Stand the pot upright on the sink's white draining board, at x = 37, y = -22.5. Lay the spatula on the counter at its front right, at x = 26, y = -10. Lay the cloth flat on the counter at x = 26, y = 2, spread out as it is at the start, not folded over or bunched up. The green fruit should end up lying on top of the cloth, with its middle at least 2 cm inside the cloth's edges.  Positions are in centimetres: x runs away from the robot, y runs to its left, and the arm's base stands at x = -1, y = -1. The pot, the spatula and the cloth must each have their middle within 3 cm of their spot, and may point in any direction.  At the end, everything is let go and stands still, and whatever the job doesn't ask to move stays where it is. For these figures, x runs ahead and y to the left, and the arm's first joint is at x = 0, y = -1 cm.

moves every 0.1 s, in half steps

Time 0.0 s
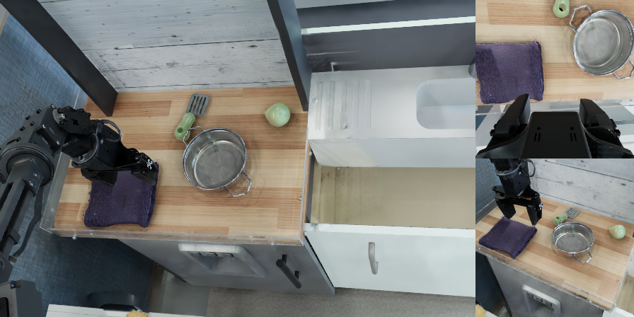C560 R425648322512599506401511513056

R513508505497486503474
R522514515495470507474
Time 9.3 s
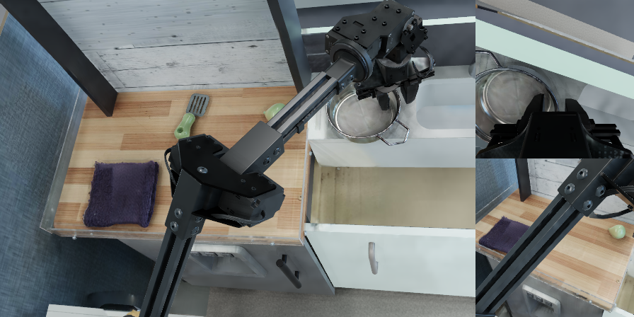C560 R512664345499600502402500481024

R497510503
R497510503
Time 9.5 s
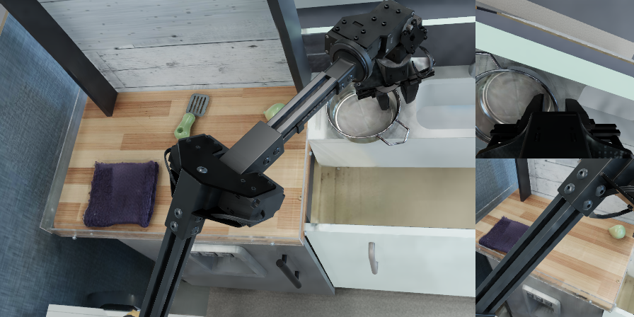C560 R512664345500600502402500482024

R497508501
R498506499
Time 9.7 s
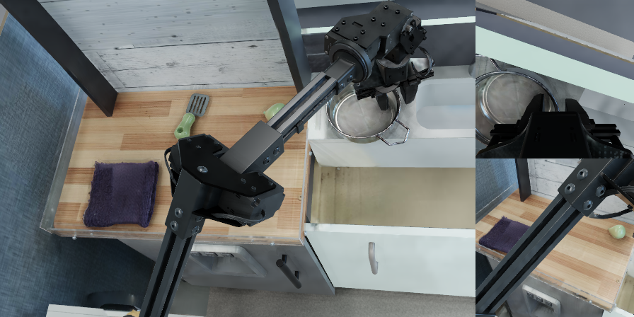C560 R512665346500600502402500482024

hold
hold
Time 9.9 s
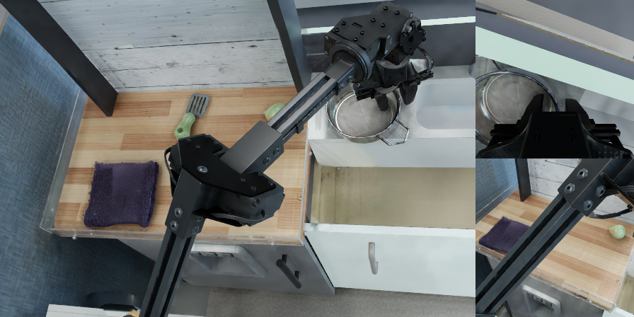C560 R511665346500600502402500483024

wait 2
R497474501
R500446500
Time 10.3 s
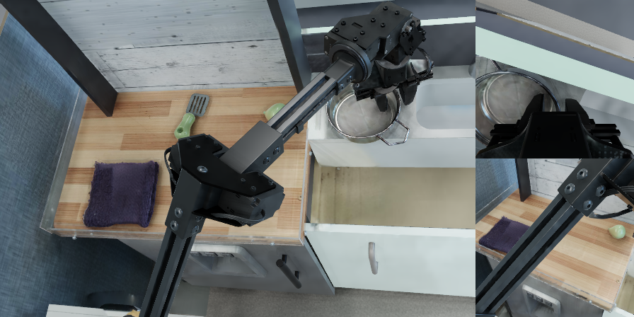C560 R511664345498600501402499483024

R490434492500494500532
R485430488503488499532
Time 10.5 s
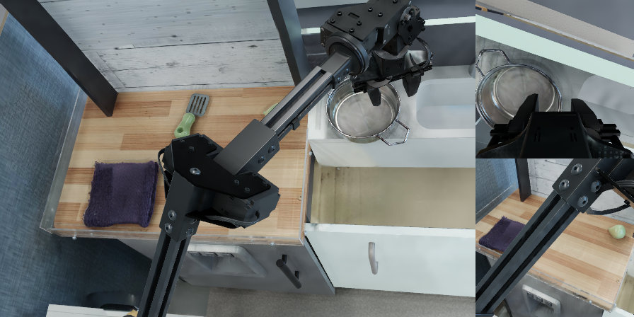C560 R510658345499600502402500483045

R471448476501474498519
R458474463500464500500
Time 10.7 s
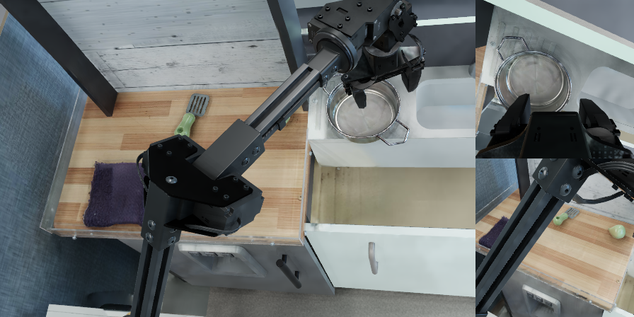C560 R507654342498600501403499474055

R453486461500462500500
R457484462503462499500
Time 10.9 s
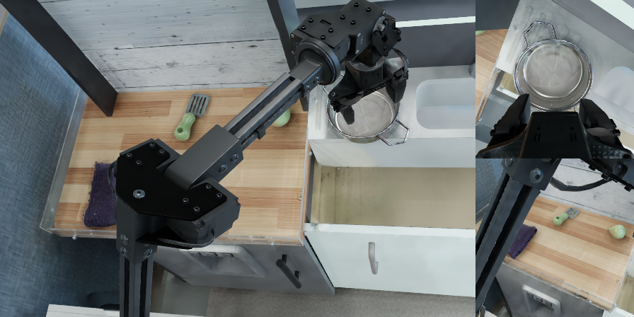C560 R502654338498600500408498462056

R454486463503460499500
R453490465503462499500
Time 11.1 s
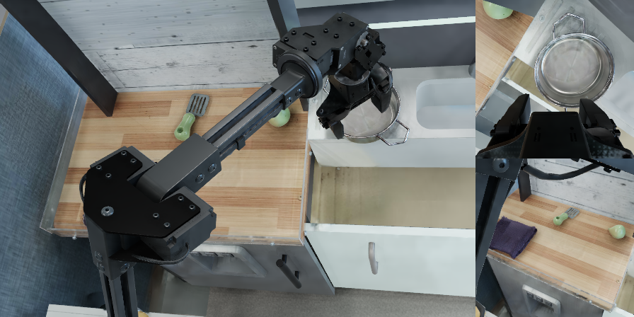C560 R498654334498600500413499450056

R451490466503462499500
R449490470503460499500
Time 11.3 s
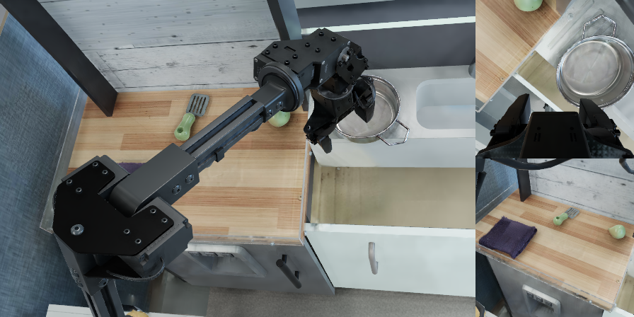C560 R493654330498600500420499440056

R445490475500460500500
R443492481502462501500
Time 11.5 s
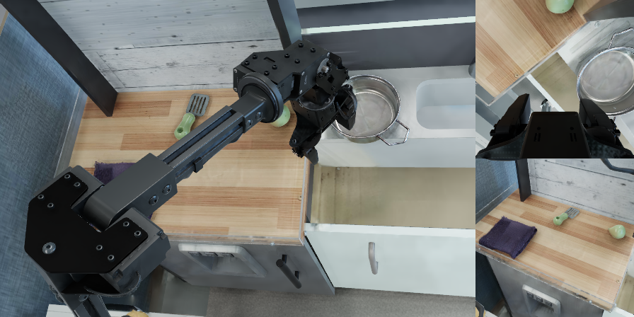C560 R487653328498600499429498430056

R441492491503460499500
R439492496503462499500
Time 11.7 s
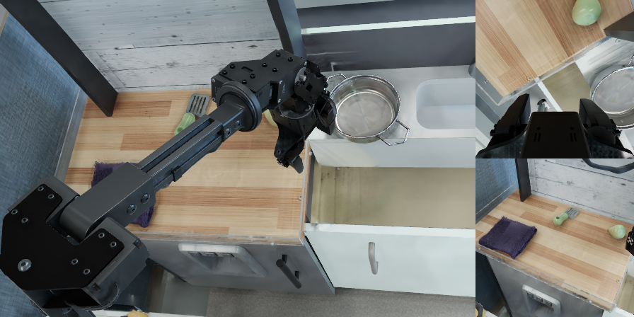C560 R481653326498600499437498422056

R440492512503460499500
R443494521502458501500
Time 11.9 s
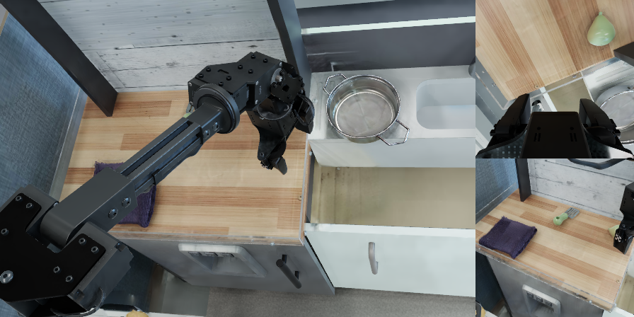C560 R476653328498600499448498415056

R455496539502458501500
R466496551502458501500
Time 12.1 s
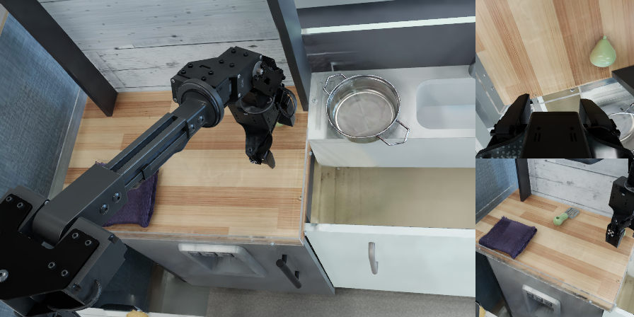C560 R472653331498600500460499408056

R480498559502460501500
R490500560500460500500
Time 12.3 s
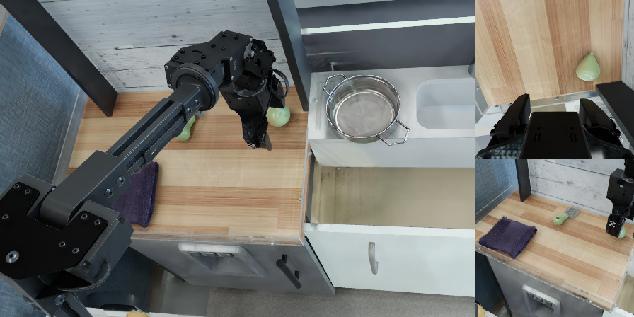C560 R470652337499600501472500404056

R497512554497474501500
R498520544497488501500
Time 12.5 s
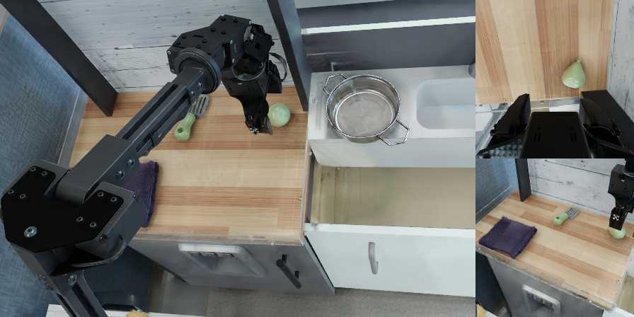C560 R470654343499600501478500403056

R497522535497492501500
R500516528
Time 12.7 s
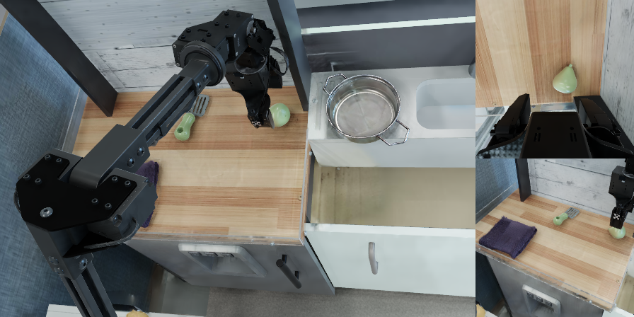C560 R470656346499600500479500402056

R500508517
R500510504
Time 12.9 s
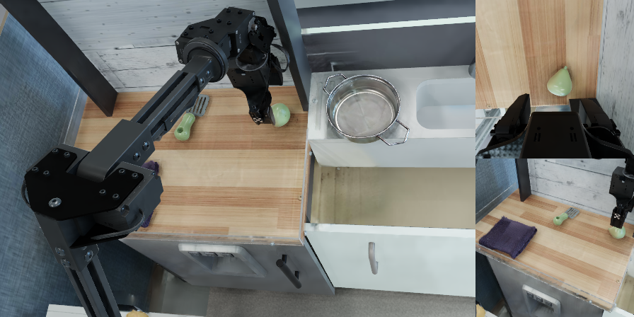C560 R470657347499600500480500402056

R499514502
R499514502
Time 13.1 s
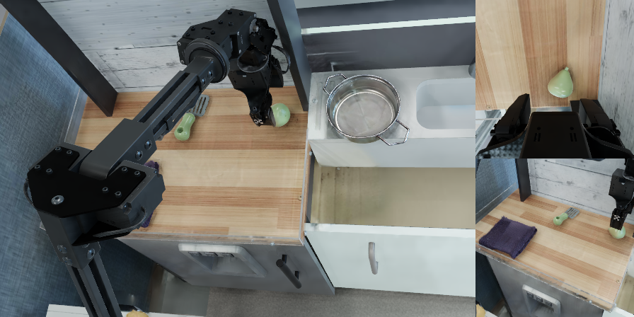C560 R470658347498600499480499402056

R500516500
R501514503
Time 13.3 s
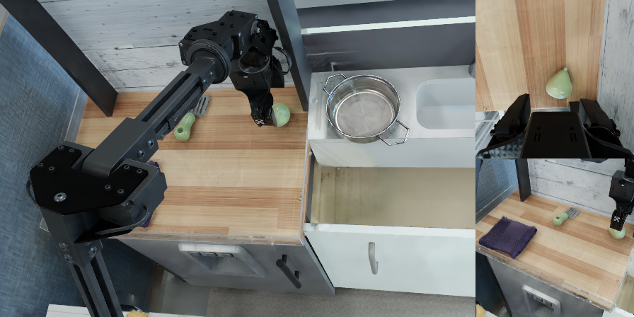C560 R470659348499600500480500402056

R499514502
R498512499
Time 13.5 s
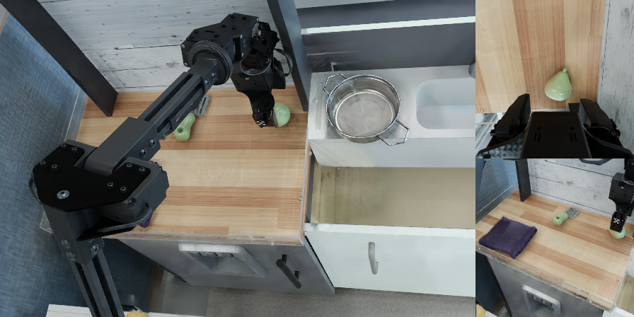C560 R470661348499600500480500402056

R498508499
R499502502
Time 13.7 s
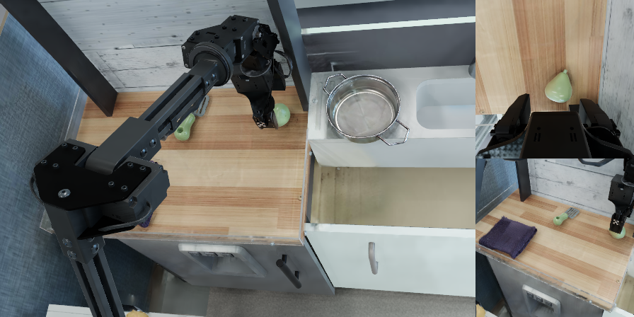C560 R470661348499600500480500402056

hold
hold
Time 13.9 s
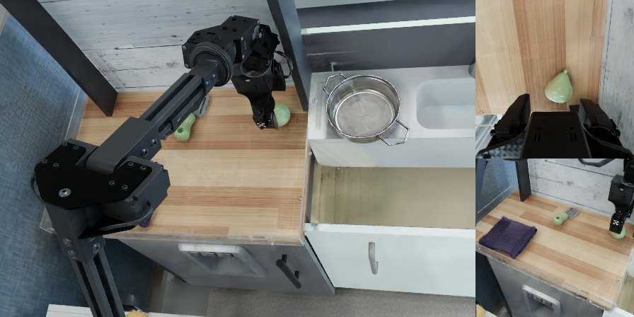C560 R470661348498600500480499402056

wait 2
R500514500
R500530500
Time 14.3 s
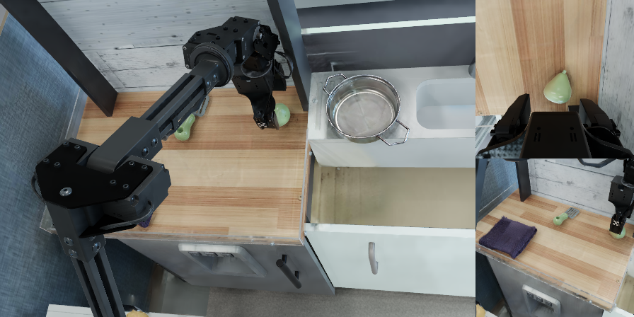C560 R471663348499600500480500402056

R500540500
R499544497
